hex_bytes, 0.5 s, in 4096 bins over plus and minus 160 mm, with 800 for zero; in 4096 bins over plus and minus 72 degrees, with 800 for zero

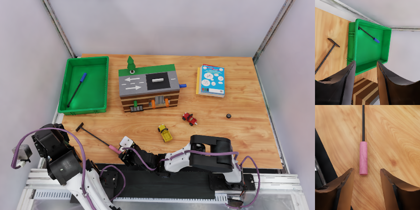R -164 902 286, -82 28 50, 51 -2 86, 43. L -389 702 304, -69 49 53, -13 -81 57, 30. Camera 960, 0 86 51, 100 0 0

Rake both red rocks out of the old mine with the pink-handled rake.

7F97FB8068008008008788138068078028027F4A84
